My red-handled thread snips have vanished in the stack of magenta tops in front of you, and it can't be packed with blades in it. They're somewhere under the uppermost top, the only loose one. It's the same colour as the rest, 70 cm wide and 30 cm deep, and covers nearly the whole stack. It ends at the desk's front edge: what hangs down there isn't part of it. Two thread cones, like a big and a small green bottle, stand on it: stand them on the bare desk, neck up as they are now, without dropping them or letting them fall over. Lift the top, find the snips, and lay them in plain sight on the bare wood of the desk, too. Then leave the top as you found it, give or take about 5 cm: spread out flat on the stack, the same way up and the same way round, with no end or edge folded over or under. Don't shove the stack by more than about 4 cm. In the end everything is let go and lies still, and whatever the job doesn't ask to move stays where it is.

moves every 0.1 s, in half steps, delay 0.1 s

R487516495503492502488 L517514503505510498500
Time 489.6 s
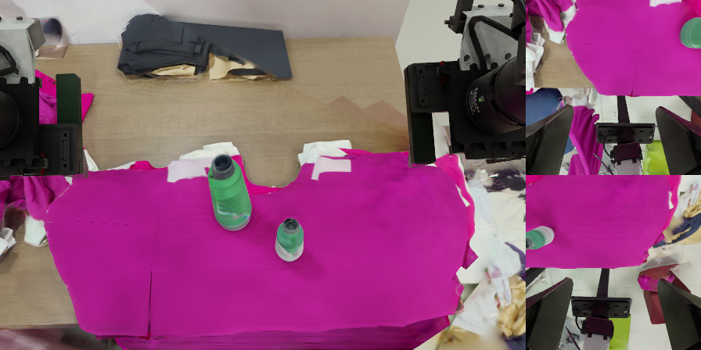C558 R552606323498589546600500506087 L433605320500588547600500502087

R473530492507484504488 L534528505512520495500
R445554480517468507492 L566548509524540490500
R419558480529456509500 L591548517539556488500
R405560481538446514500 L606548528552566486500
R401556492542444515500 L611544539558570482500
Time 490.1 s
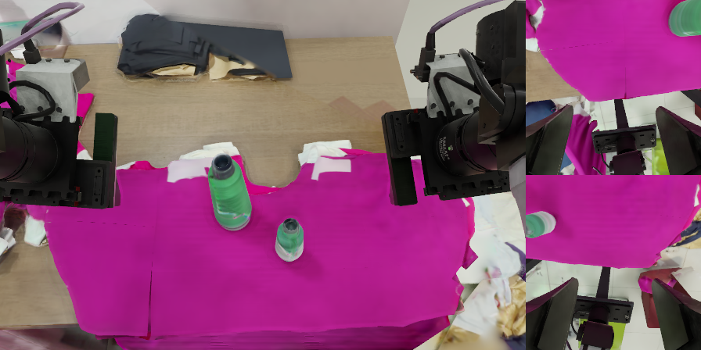C558 R545620317490589545598502518076 L442618318512587548599494485087

R402558500543442517500 L611542547559572480500
R400560503543442517500 L611540551559572480500
R401558501542442519500 L600526547555564483500
R401554501542444519500 L590514544553558484500
R410540505539450517500 L568492538546544487500
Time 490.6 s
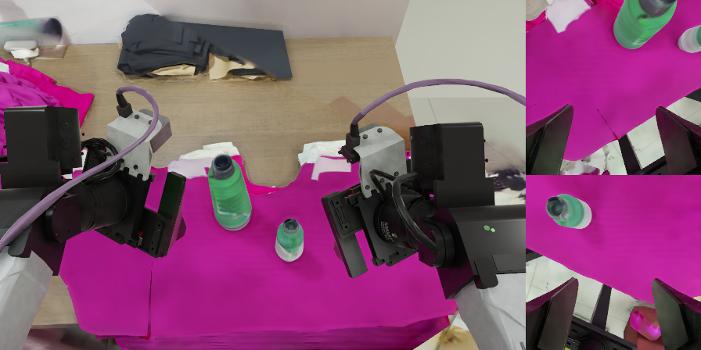C558 R528639311467579551586504550076 L461635321542572555585490447087

R419528505537456516500 L552482529541534489500
R439508511532466513500 L534472521532522493500
R453496510527474513500 L524470514524516495500
R467484514521482512500 L517470510518512496500
R475482509516486509500 L516476504514510496500
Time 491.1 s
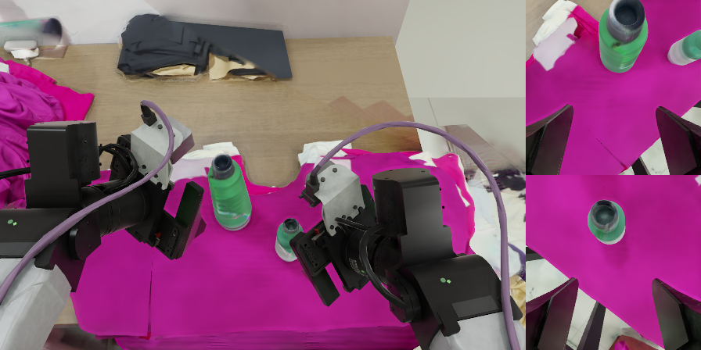C558 R518648310452571552575501567076 L467637325553563557576495436087

R479482504512488507500 L514478503514510496500
R481484501509490508500 L512478502511508497500
R482486499508490507500 L512482500511508497500
R483488497508490507500 L507488499505504498500
R488490498506492506500 L503494499
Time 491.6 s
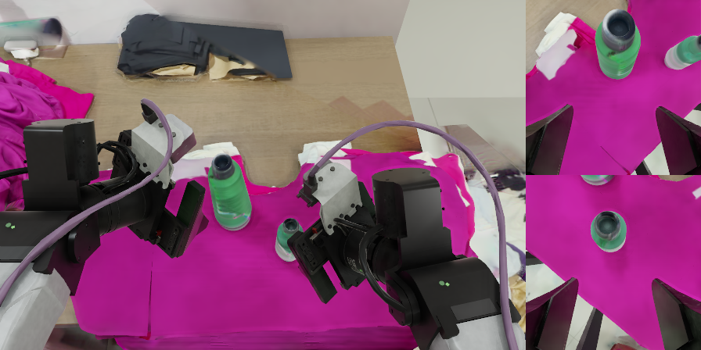C558 R517647311449568554573500569076 L469634325555559559574497433087

R491494500503494502500
R496496500
hold
hold
hold
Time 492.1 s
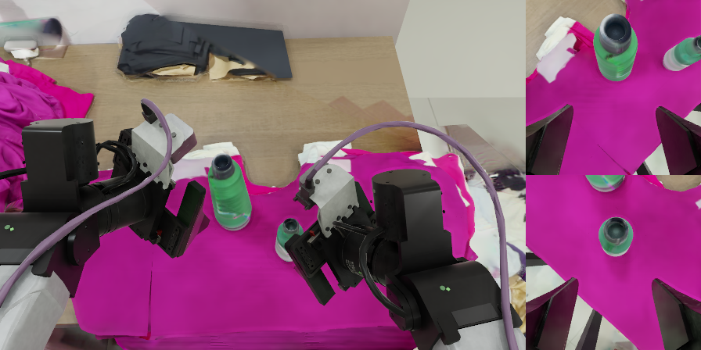C558 R515646311446565553570499571076 L469634325556558559573498432087

L508512509
L517520519
L531536536
L535554552
L538562563495492502500
L537560569499490502500
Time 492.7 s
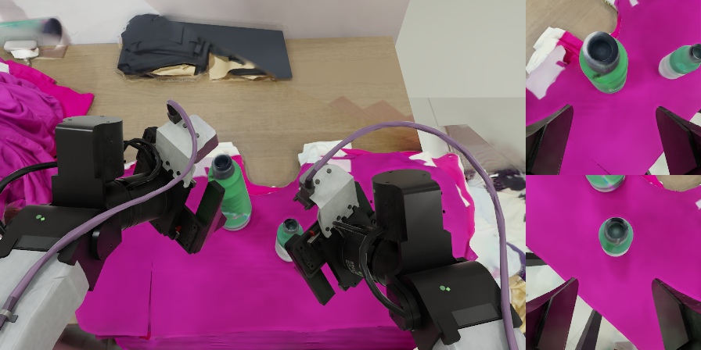C558 R515646311446565553570499571076 L476638329560558555569497428087

L529546567502488501500
L521538560502486501500
L512526548502486501500
L506520538502486501500
L499514527502488501500
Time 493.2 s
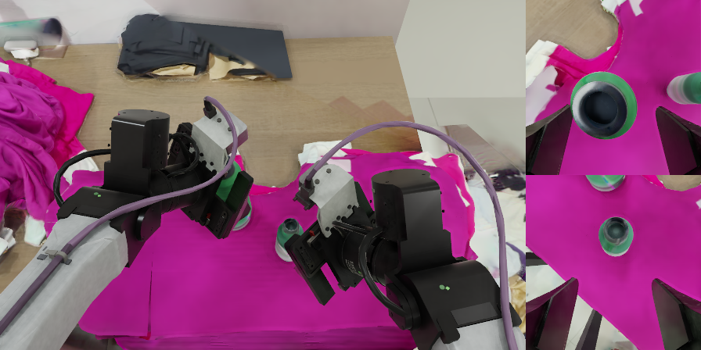C558 R515646311446566553570500571076 L483646337560559554569497428087

L493512521499488502500
L491514516496490503460
L491518511496490503460
L491516511496490503469
L491516508495490502484
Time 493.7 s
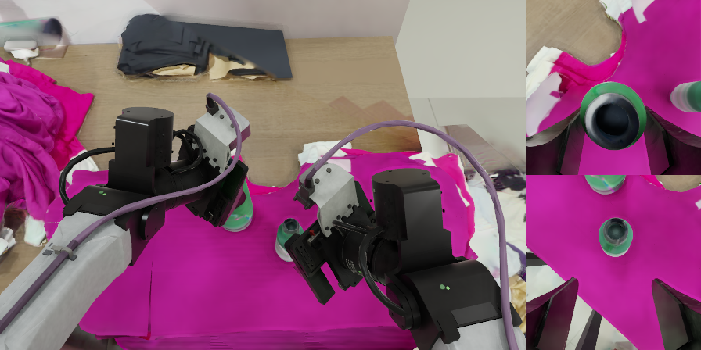C558 R515646311446565553570499571076 L484646339559557557570499428056

L491516508495492502484
L493514505496494503484
L492514502495496504490
L492514498495496504490
L492512498495496504490
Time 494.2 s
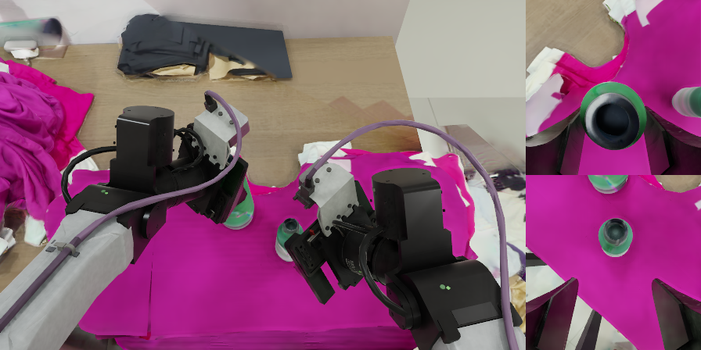C558 R515645311446565553570499571076 L484646340559556558571498430056

L492512498495498504490
L493512496495498504490
L493512496495498504490
L493512496495498504490
L493512496495498504490
L491490500495492504490
L491468504495488504490
L486426513495478504490
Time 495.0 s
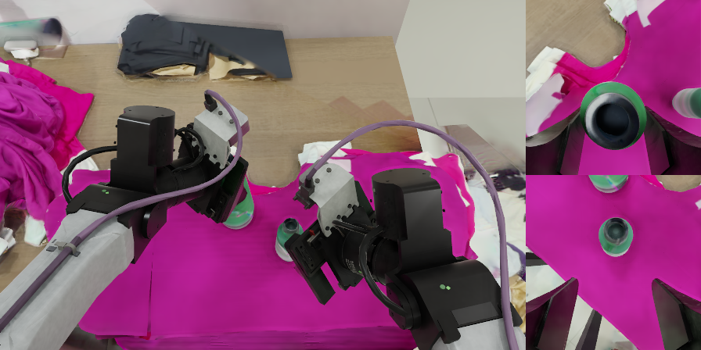C558 R515646311446566553570500571076 L484646341557557559573498431056

L486386517496470503490
R490512510 L481366547503464499490
R482524520 L473368568505462496490
R465540538502502501500 L458416591503462495490
R453554554504504505500 L447456603500462496490
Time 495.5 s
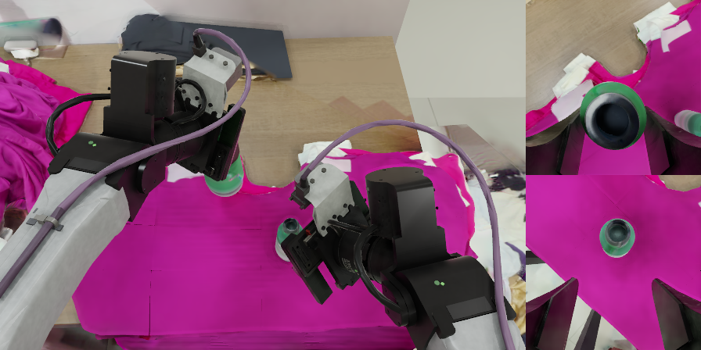C558 R514647312447567552569499572076 L480630350543559568585500447056

R453560554504506505500 L437478612500462496490
R459554553506508506500 L438472619505464496490
R469526547509508508500 L442454623510466494490
R477516537509508508500 L445444627515466494490
R486510522508506507500 L443444626514466496490
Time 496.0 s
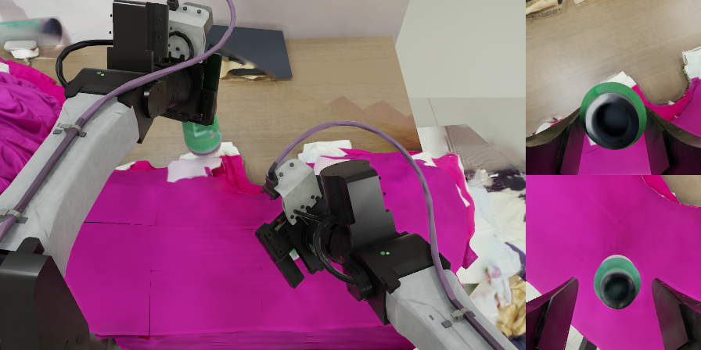C558 R507657319447569550569500572076 L470633370526564572594499467056

R490508510506506506500 L442450623512466495490
R494508503504504505460 L444474615511468497490
R497512501501504503460 L449494607509470496490
R497514498500502504465 L464526581506480497490
R497514496500502504484 L478544563507490495490
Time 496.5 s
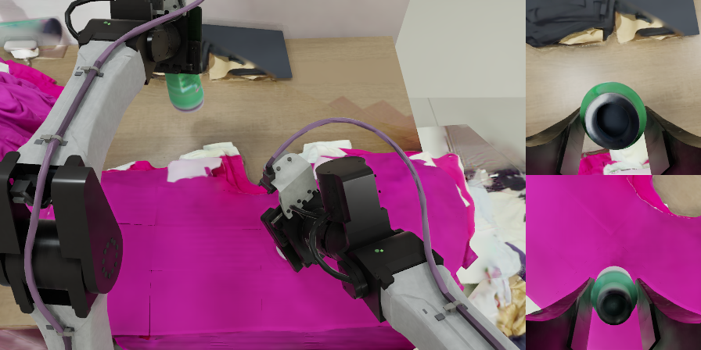C558 R505657322447566554570498571041 L459636397508563577599500489056

R497514496499502502484 L488544546511496497490
R499514493497502501484 L493532549518498496490
R501490494496504500490 L494524543521498496490
R504468497494508499490 L495522541521500496490
R505426507494516499490 L497508535519500495490
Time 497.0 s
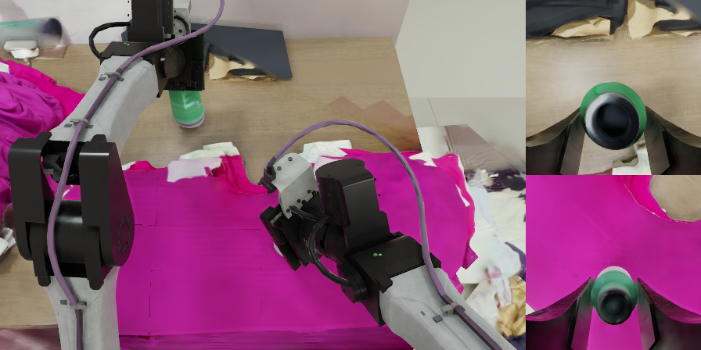C558 R504657323447564556572498570041 L457654401505566575600500493057

R507384520496522500490 L496496532521500496490
R510370560502528501490 L495502525514500496490
R514386588503530499490 L495506518511500497490
R521440610497532498490 L493508512506500497490
R527480623493532496490 L493510508505500496490
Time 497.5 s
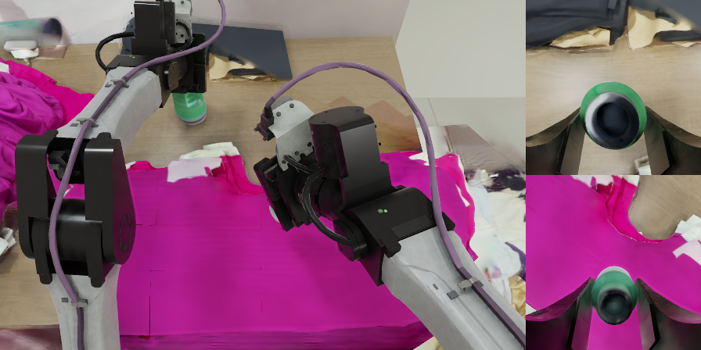C558 R503639333453563562579500561041 L458655405506561579600500493057

R533492633495532497490 L494508506
R529480640501530498490 L494510503
R525468647506528501490 L494508503
R524464649509528500490 L494508503
R525468652509528500490 L494508503
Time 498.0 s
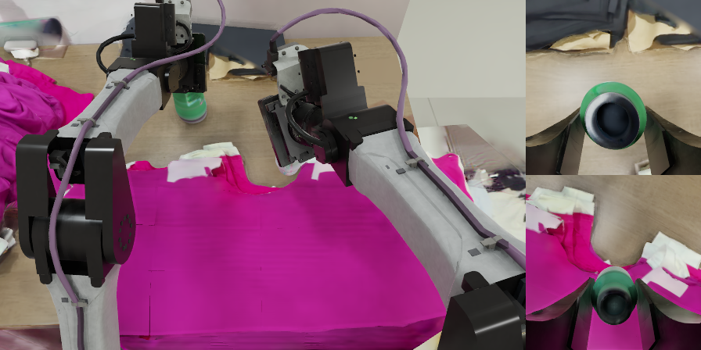C558 R506641358466568565589501546041 L458655405506560580600500493057

R528472651507530499490 L495508502
R530476647504530500490 L497508501
R532480642503530499490 L500508500
R534498631501530498490 L501508498
R534518623499528497490 L502508497
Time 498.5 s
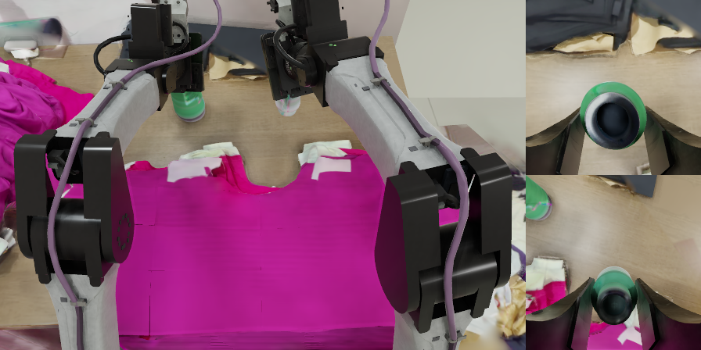C558 R507640388476565572595500532041 L456656406505559581600499494057

R532554594497522498490 L502508497
R530580570497514498490 L504506497
R529588546497510498490 L502506497
R524574548505506498490 L502506497
R518558545510506499490 L502508497
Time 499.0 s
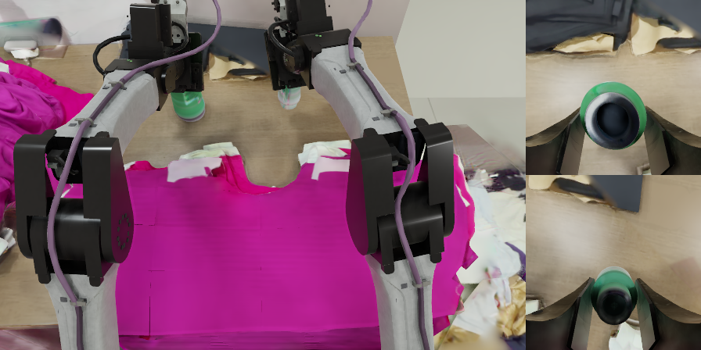C558 R509655402483569570597501523041 L456656406506559581600499494057

R517554539512506500490 L502506497
R518544533510504499490 L502506497
R518536529509504500490 L502506497
R519524527509504500490 L502506497
R519518524509504500490 L502506497
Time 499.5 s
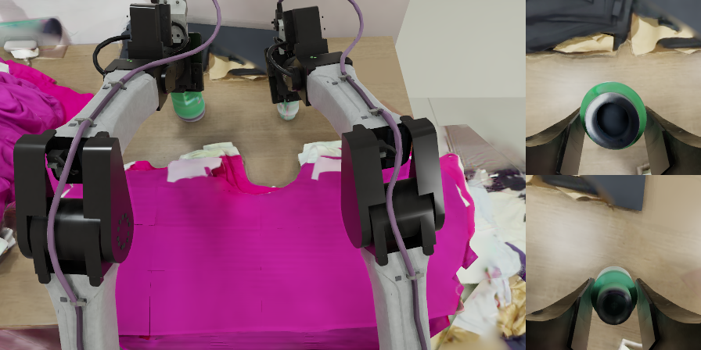C558 R509666405483568571597500523041 L456656406506559581600499494057

R520516521507504499490 L502506497
R520518518 L502506497
R522518514 L504506497
R521518512 L504506497
R522518510 L502506497
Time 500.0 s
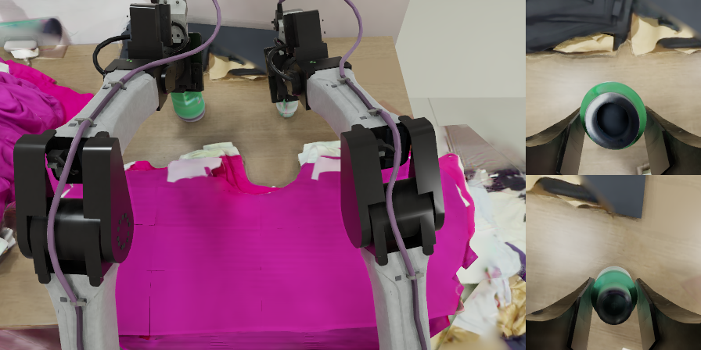C558 R508666406483566573597500523041 L456656406506559581600499494057

R522518510 L502506497
R522518510 L502506497
R520518509 L502506497
R516518504 L502506497
R513518501 L502506497
R508518498495502497490 L502506497
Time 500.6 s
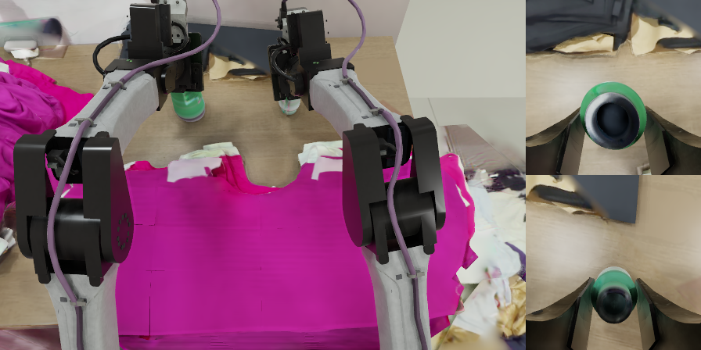C558 R510666408483564575598500522041 L456656406506559581600499494057

R509518496495500497490 L502506497
R509518496495500497490 L502506497
R507518495495502497530 L502506497497500501529
R507516495495502497530 L502506497497500501529
R507514495495500497524 L501500498500500500523
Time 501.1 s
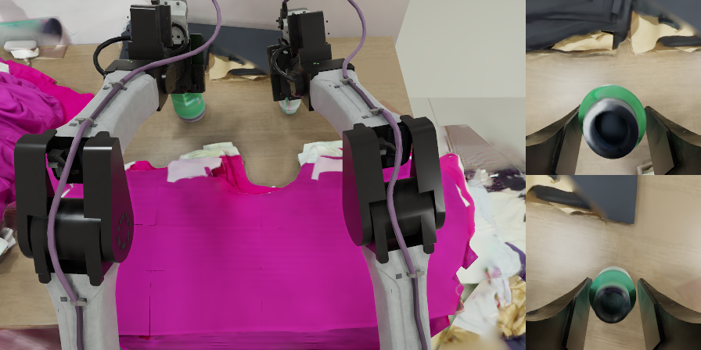C558 R511668408484565575598500521058 L456658405506561579600499494073

R499488497 L501468507509500500500
R492466502 L501440519516500500500
R488464505506498501500 L500438521518500501500
R488464505506498501500 L500440521516500500500
R490464506506498501500 L500440521516500500500
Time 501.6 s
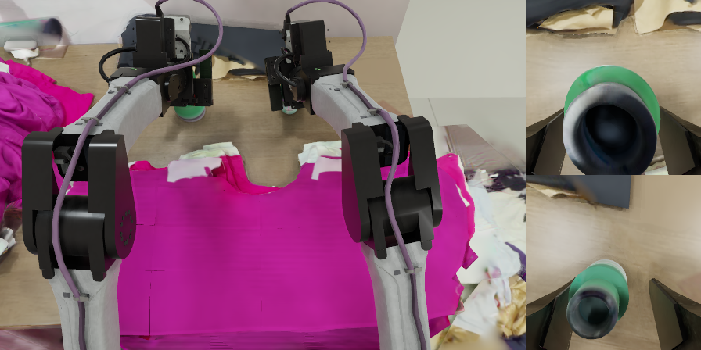C558 R513673407486568572598500520070 L456664403506565575600498494085

R494464506506498501500 L500442521516500500500
R497446496508498502500 L499430502516500500500
R500430484508498502500 L498422483512500500500
R505400459510498503500 L496408450507500499500
R509388434507500504500 L494412421
